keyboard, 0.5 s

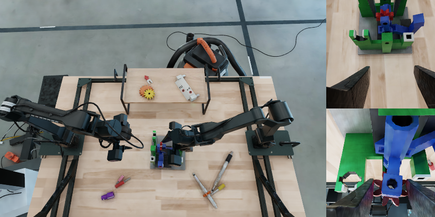R -20 923 250, -71 70 3, -5 -1 -100, 36. L -156 852 251, 57 82 -2, -5 1 -100, 49. Camera 1042, -2 90 43, 100 2 0

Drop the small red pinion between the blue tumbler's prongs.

R> f10 x12
